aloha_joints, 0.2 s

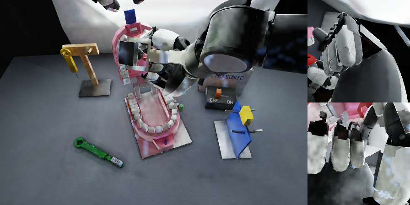R joints -10 -87 69 148 58 -49, 537 67 217, 93 37 7, -11 7 99, 11, tips 39 90 67, 40 54 73, 25 72 4, 39 72 -9, 54 69 -26. L joints -9 -82 108 -45 50 160, 624 108 268, 1 -2 -100, 31 -95 2, 33, tips 30 -98 70, 31 -42 71, 17 -69 6, 32 -69 -7, 46 -70 -20. Camera 180 42 485, 59 3 -81, -1 -100 -5
[-0.154, -1.438, 1.884, -0.784, 0.876, 2.788, 0.34, 0.030, -0.098, 0.070, 0.031, -0.042, 0.071, 0.017, -0.069, 0.006, 0.032, -0.069, -0.007, 0.046, -0.070, -0.020, -0.176, -1.516, 1.213, 2.583, 1.016, -0.858, 0.11, 0.039, 0.090, 0.067, 0.040, 0.054, 0.073, 0.025, 0.072, 0.004, 0.039, 0.072, -0.009, 0.054, 0.069, -0.026]

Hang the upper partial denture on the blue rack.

[-0.182, -1.290, 1.679, -0.734, 0.795, 2.675, 0.38, 0.030, -0.098, 0.070, 0.031, -0.043, 0.070, 0.017, -0.069, 0.006, 0.032, -0.069, -0.007, 0.046, -0.070, -0.020, -0.187, -1.456, 1.156, 2.526, 1.023, -0.915, 0.00, 0.039, 0.090, 0.067, 0.040, 0.054, 0.073, 0.025, 0.072, 0.004, 0.039, 0.072, -0.009, 0.054, 0.069, -0.026]
